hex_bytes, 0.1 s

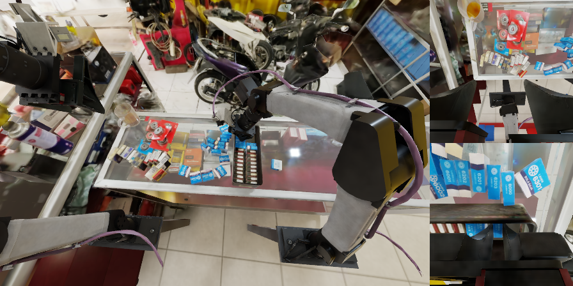R 100 511 302, -35 94 3, 11 1 99, 15. L -334 250 242, 5 88 47, 100 -1 -8, 87. Camera 550, -2 88 48, 100 2 0

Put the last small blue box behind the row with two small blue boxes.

80C8027F17FE7FD7EDACF800800800800800800000
